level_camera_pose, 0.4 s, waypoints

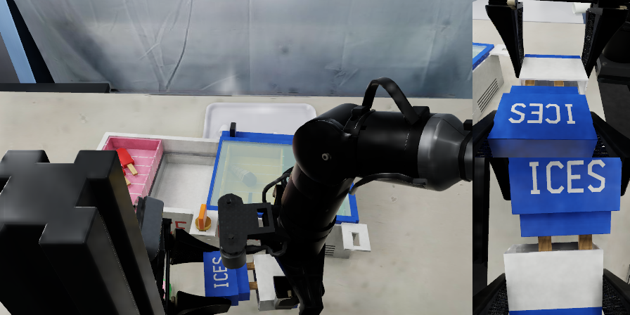R 53 457 292, -17 99 3, -10 -4 99, 63. L -24 465 293, 96 27 10, 10 3 -99, 63. Camera 592, 0 66 75, 100 0 0
R513614323483599503490496599063 L494616323596527510510503401063

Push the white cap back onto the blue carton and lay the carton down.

R513613325482598505490493599022 L494616323596527510510503401023
